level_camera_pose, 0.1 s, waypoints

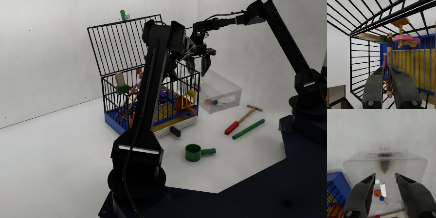R 147 597 1335, 3 100 -1, 89 -2 45, 44. L -70 515 1060, -71 71 -3, 62 64 46, 6. Camera 668, 0 50 87, 100 0 0
R537649584503600499589498545044 L482629515429571497562564546006

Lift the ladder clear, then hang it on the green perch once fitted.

R537649584502600499589498546045 L482631514430572495562564545016
